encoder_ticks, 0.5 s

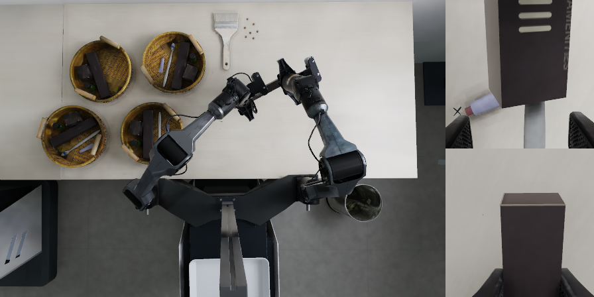R joints 14 102 -67 -1 40 78, 390 -215 117, 35 7 -93, -84 -42 -34, 27. L joints -46 131 -110 -4 67 18, 324 -65 87, 6 -12 -99, -90 -44 0, 53. Camera 110 2 1146, 4 1 -100, -3 -100 -1
2204,3207,1290,2038,2505,2934,27,1524,3542,798,2003,2815,2250,53

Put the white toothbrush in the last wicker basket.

2204,3207,1290,2038,2505,2934,24,1524,3546,786,2004,2823,2249,50
